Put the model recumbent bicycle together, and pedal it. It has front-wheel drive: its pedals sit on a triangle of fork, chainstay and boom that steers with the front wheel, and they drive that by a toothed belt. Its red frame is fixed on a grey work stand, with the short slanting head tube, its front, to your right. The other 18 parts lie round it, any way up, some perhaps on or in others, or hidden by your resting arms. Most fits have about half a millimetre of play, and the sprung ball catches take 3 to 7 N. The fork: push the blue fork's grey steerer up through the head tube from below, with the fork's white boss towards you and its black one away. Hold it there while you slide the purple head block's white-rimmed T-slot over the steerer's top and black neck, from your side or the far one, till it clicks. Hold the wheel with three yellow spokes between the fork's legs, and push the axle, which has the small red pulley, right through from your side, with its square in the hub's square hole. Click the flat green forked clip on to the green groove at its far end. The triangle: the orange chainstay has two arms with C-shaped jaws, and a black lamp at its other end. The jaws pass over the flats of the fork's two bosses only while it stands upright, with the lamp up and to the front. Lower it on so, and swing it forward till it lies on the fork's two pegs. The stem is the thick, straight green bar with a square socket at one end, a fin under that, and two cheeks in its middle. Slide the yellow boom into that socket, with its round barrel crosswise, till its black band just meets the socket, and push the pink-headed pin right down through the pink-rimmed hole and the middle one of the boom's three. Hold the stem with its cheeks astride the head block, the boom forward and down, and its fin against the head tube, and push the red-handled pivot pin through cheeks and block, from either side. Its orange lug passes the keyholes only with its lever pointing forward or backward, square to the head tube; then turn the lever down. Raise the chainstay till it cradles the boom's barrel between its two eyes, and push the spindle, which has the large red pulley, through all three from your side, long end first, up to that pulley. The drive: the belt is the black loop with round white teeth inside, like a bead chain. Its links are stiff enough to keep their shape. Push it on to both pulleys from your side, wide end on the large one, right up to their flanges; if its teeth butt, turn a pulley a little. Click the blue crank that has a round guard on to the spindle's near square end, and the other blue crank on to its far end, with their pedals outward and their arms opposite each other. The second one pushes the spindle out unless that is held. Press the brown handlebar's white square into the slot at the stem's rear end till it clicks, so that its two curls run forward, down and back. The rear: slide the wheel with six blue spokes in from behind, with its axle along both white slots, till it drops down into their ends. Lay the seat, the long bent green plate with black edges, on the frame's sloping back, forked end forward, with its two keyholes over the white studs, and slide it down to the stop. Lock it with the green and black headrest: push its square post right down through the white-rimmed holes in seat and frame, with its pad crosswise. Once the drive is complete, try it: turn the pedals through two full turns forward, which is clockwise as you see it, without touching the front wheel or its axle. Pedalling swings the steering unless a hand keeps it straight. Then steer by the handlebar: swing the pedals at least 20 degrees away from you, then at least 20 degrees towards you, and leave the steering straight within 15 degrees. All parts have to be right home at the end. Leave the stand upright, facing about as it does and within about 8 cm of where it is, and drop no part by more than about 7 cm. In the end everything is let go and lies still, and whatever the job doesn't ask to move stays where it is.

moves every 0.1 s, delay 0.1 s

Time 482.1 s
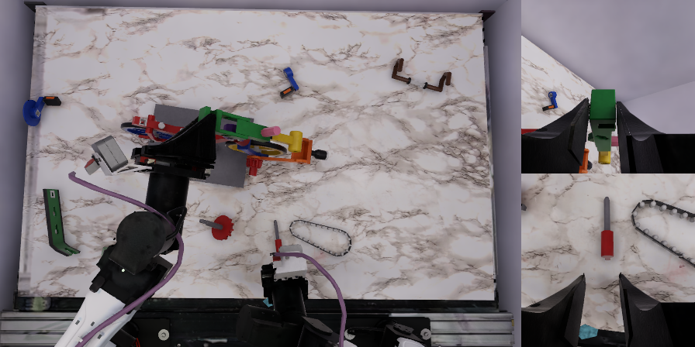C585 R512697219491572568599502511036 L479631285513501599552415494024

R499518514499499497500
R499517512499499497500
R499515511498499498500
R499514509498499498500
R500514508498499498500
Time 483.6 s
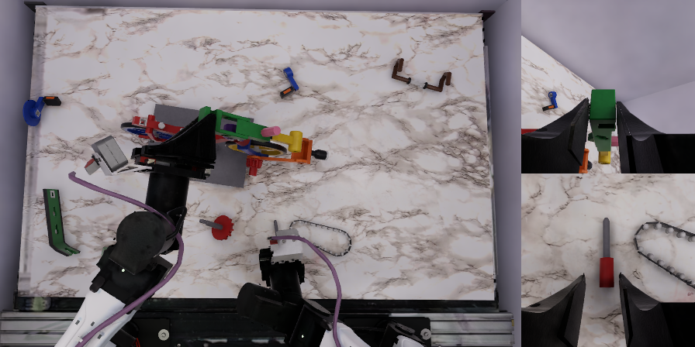C585 R512703226492572569599500511036 L479631285513501599552415494024

R500503500
hold
hold
R500499501500501500464
R500499500500501500464
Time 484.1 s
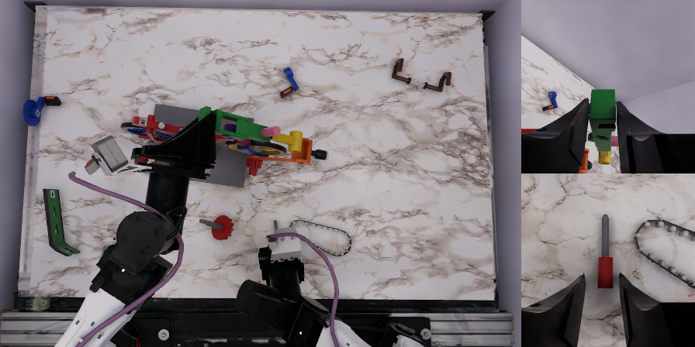C585 R512705225492573568599499512024 L479631285513501599552415494024

R500499500500501500476
R500499500500500500487
R500499500500501500487
R500499500500500500487
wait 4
R500483501500501501490
R500467501
R494459507502503509490
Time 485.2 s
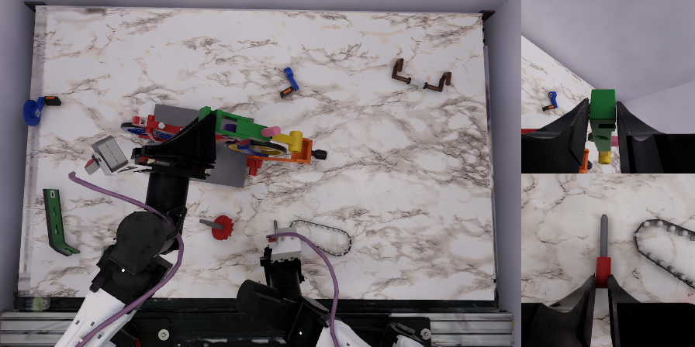C585 R512703225494574567599497512014 L479631285513501599552415494024

R488454512504505517490
R487459516505507522490
R484462517504507524490
R478462519505507527490
R474458520506506530490
